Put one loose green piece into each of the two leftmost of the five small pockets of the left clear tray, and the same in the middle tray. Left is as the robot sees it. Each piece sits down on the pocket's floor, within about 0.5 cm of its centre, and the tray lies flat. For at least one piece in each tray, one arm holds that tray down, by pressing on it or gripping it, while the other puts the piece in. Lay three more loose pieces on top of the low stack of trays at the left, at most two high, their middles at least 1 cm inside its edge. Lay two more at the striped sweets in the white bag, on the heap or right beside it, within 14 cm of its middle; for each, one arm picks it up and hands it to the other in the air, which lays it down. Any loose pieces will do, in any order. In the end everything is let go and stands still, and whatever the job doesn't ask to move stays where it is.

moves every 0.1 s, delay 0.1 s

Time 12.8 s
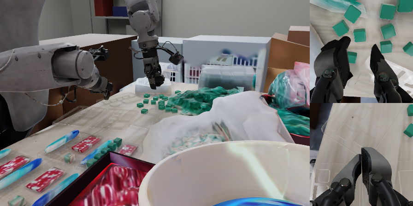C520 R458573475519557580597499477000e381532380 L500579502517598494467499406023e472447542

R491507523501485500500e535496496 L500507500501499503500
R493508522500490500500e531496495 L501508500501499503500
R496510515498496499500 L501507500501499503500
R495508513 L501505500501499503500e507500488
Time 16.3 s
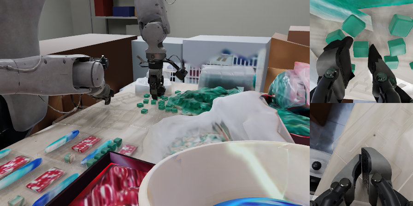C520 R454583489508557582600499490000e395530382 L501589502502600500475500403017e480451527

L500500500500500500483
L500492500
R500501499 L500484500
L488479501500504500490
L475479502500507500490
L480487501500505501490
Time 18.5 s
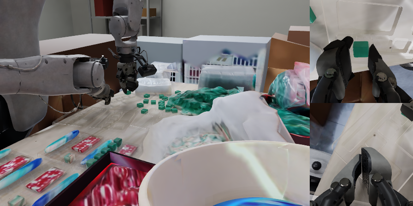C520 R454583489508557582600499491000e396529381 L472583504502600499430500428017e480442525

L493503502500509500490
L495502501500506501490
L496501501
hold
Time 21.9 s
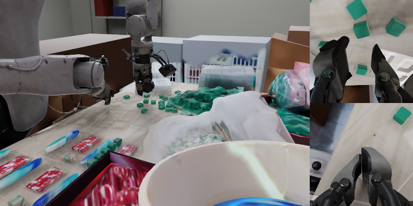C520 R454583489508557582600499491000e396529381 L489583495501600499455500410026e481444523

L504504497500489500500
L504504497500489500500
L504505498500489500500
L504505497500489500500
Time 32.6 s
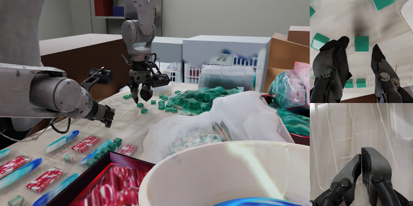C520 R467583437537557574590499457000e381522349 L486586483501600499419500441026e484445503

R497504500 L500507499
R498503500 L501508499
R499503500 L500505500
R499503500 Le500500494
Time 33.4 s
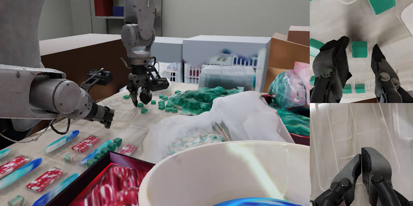C520 R467583437537557574590499456000e381522349 L486589482501600499419500441026e485447501

hold
L501499500500500500474
L501500500500501500474
L500500500500500500483
L500500500500500500483
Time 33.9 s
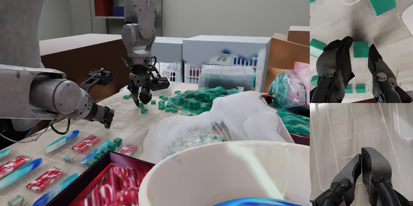C520 R467583437537557574590499456000e381522349 L486589482501600499419500441018e484446501

L500500500500500500483
L499492500
L499484500
L492480489500496500490
L484479479500491500490
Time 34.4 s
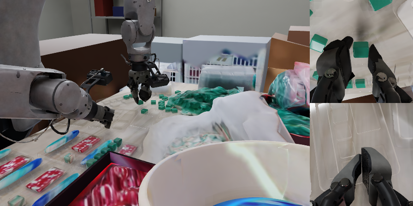C520 R467583437537557574590499456000e381522349 L485584482502600500421501439018e484444502

L477487470499490501490
L476495469499490501490
L481499477499494501490
L481501480500494501490
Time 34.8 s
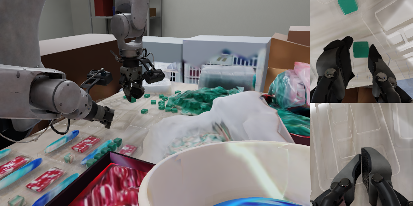C520 R467583437537557574590499456000e381522349 L478580472502600499429501429018e484442501

L483501480500490500490
L481502479499489501490
L483502482499490501490e501509492
L486503486500489501490e501507491
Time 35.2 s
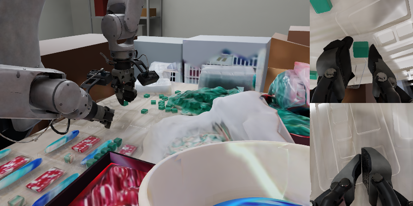C520 R467583437537557574590499456000e381522349 L472581464502600499441501419018e484446499

L488503489500490501490
L491504491500489501490
L493504492500489500490
L495504494500489500490e500506496
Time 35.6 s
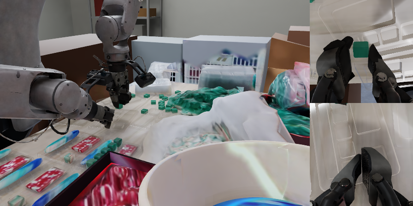C520 R466583437537557574590499456000e381522349 L469582461502600500453501412018e485449497

L495504495499489501490e500504494
L497504496500489500490
L497505497500489500490
L495505496500489501490
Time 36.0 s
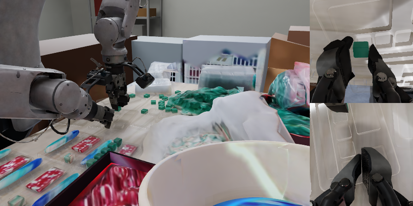C520 R466583437537557574590499456000e381522349 L468583459502600500468501405018e485451497

L496504497500488501490e500502492
L497502497500493500490e499498490
hold
hold
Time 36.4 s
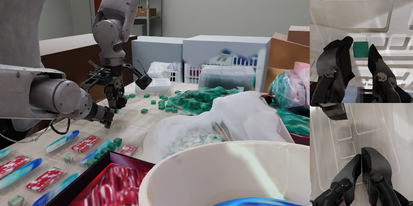C520 R466583437537557574590499456000e381522349 L466584457501600500479500402018e485452495

hold
hold
L499503502500501500490
L499505504500502500490
L498505504
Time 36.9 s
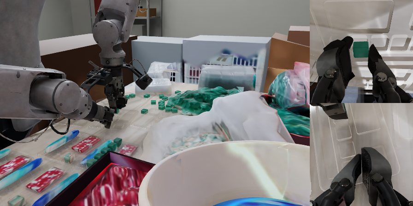C520 R466583437537557574590499456000e381522349 L466585458502600500479501402018e485452495

L498506502e498497485
L498508501e498497481
L501505502
L501502501
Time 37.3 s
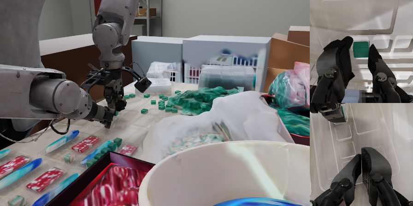C520 R466583437537557574590499456000e381522349 L465587458501600500478500403018e484452491

hold
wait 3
L500500500500501500514
L500500500500501500506
hold
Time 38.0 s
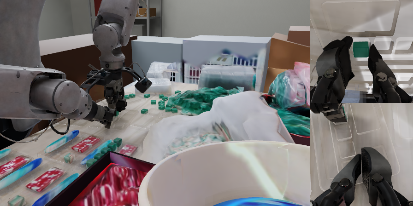C520 R466583437537557574590499456000e381522349 L466587459502600500477501403025e484452490

hold
hold
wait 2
L500492500
L500485500
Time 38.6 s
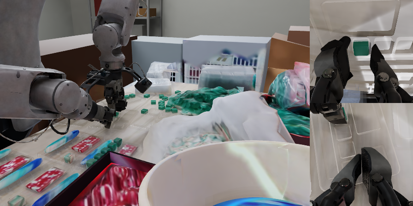C520 R466583437537557574590499456000e381522349 L466587459502600500477501403023e484451490

L511482504500501500500
L522484508500502500500e497476502
L532490511500503499500e497480501
L536496513500504499500
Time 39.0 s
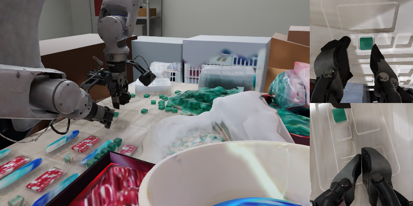C520 R466583437537557574590499456000e381522349 L472581461501600500474500404023e484445492

L532500512500503499500
L527501511500502499500
L520502507500503500500
L518502506500503500500
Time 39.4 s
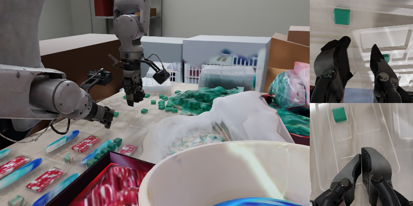C520 R466583437537557574590499456000e381522349 L482581464501600499470500405023e483442493

L514503505500503499500
L510504505501503499500
L506505504501503500500
L505505502500503501500
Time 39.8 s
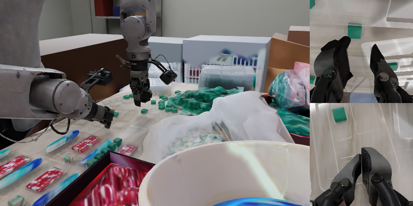C520 R466583437537557574590499456000e381522349 L487582466502600500465500406023e483443492

L504505502500503500500
L503505502500504500500e499501491
L502504502500504500500e499501491
L503504503501503500500
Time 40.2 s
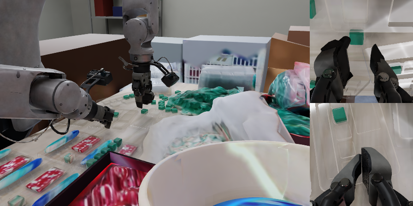C520 R466583437536557574590499456000e381522349 L489584467501600499460500408023e483444491

L503503502500503500500
L502504502500504500500
L501503502
hold
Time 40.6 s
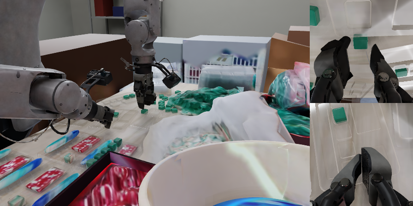C520 R466583437536557574590499456000e381522349 L490585467502600499456500410023e483444489

hold
hold
L499503501
L500505501
L500507500
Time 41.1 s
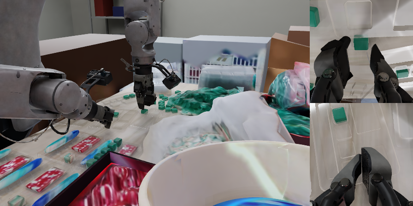C520 R466583437536557574590499456000e381522349 L490586467501600500456500410023e483445489

L500507500
L499508500
L500505500
L500502500
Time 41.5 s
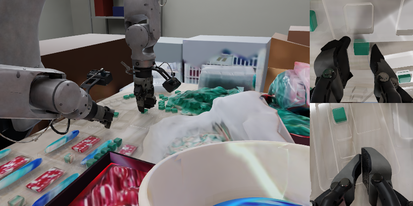C520 R466583437536557574590499456000e381522349 L490588467501600500456500410023e483447489

Le499499495
Le499499495
hold
hold
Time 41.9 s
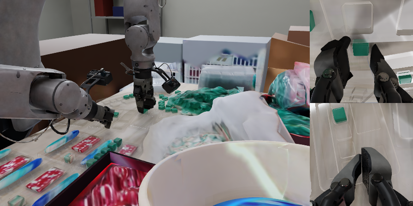C520 R466583437536557574590499456000e381522349 L490589468501600500456500410023e483448488

hold
L500500500500500500477
L500500500500500500477
L500500500500500500483
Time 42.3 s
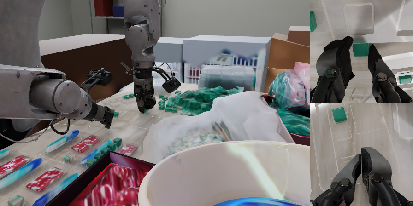C520 R466583437536557574590499456000e381522349 L490589468501600500456500410018e483447488

L500500499500500500483
L500500499500500500483
L500492500
L499484500
L486479499500498500490
L472479499500497500490
